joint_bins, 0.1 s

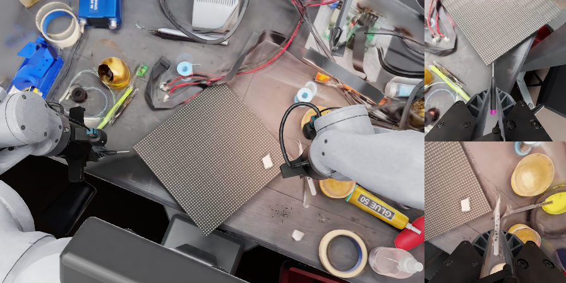R joints 4 -49 -46 -112 124 36 -36, 295 -150 59, 0 -1 -100, 61 -79 1, 11. L joints 147 -37 -107 -128 6 35 -50, 166 259 57, 13 -28 -95, -89 -45 1, 10. Camera 106 -15 874, 20 8 -98, 38 -93 0

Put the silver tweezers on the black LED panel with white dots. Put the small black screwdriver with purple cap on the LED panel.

126 120 132 129 137 125 121 0 113 130 143 126 129 139 130 0
